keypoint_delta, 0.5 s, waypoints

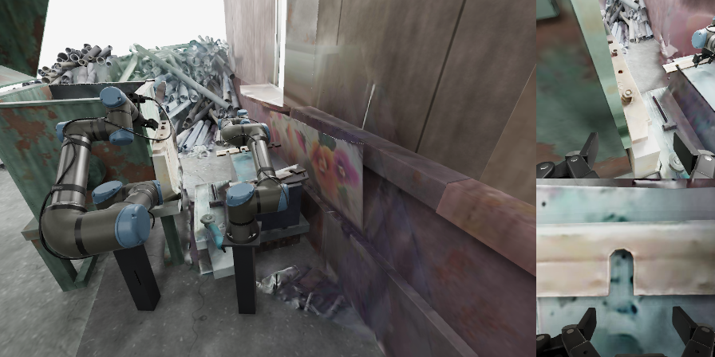R -174 716 1749, 4 99 11, 97 -7 25, 88. L -584 336 1110, -12 59 80, 99 10 7, 87. Camera 742, 0 48 88, 100 0 0

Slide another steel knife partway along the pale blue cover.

R533449356503500488499499501
